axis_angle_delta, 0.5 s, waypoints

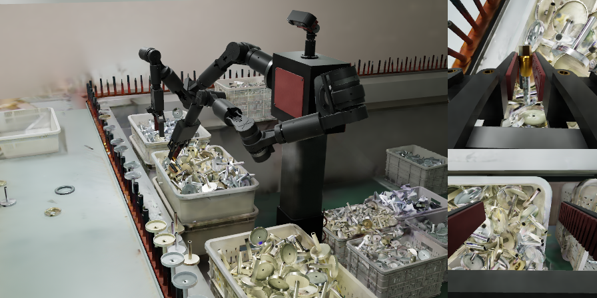R 435 -446 224, -2 -1 -100, -1 -100 1, 86. L 423 -250 187, 19 -54 -82, -94 -33 1, 19. Camera 904 1671 935, -33 -88 -34, -94 35 0

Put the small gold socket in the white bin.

right position: 0.0 0.0 0.0
left position: 0.4 0.2 -1.4; rotation: 0.25 -0.25 0.93 1.6; gripper: 1.5
